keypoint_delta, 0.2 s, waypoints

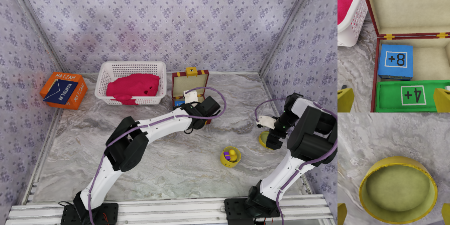R 490 803 430, 0 100 -1, 44 1 90, 92. L 93 724 525, -12 63 76, 99 2 14, 78. Camera 848, 2 82 57, 100 -2 0

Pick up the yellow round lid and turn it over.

R500508502499501498505499506 L500503501496503497504501499
